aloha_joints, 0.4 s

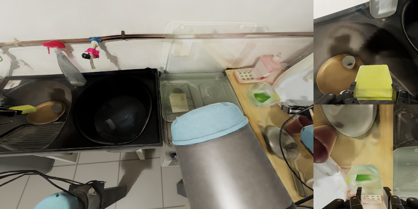R joints 8 -117 133 -126 -56 -71, 329 -620 258, 60 -20 -78, 13 98 -14, 40. L joints 130 -78 112 -137 -115 -119, 418 684 136, 41 -20 -89, -40 -91 3, 61. Camera 77 -2 745, 50 -5 -86, -5 -100 3
[2.261, -1.353, 1.963, -2.385, -1.999, -2.085, 0.69, 0.140, -2.047, 2.322, -2.192, -0.972, -1.237, 0.46]

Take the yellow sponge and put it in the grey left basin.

[2.279, -0.986, 1.743, -2.586, -1.909, -2.246, 0.23, 0.014, -1.845, 2.335, -2.534, -1.016, -1.042, 0.46]
